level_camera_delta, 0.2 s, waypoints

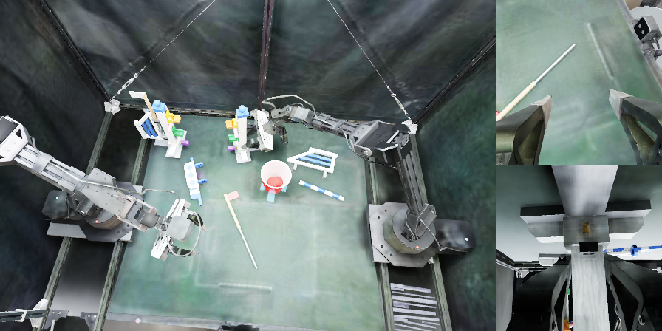R -7 932 518, -70 70 -11, 16 1 -99, 30. L -119 797 140, 67 71 -22, -32 1 -95, 60. Camera 984, 1 91 42, 100 -1 0

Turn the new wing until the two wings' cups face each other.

R492500486500514500470 L500500500500500500501
